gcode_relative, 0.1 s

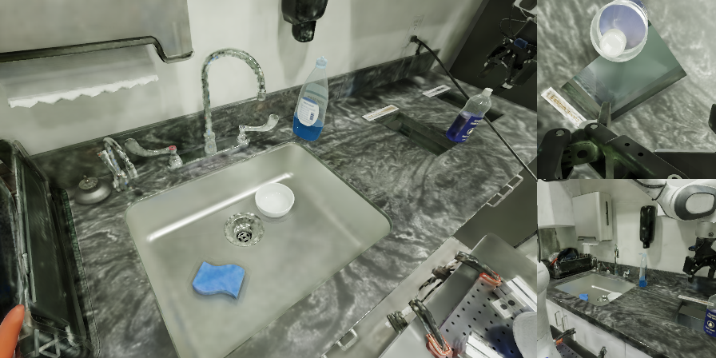R 439 -401 207, 18 6 -98, -74 66 -10, 88. Camera 253 535 492, 54 -46 -70, -59 -80 8

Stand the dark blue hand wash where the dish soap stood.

G91 G1 X-5.5 Y-12.3 Z7.7 A1.5 B0.1 C-0.6 S87.2
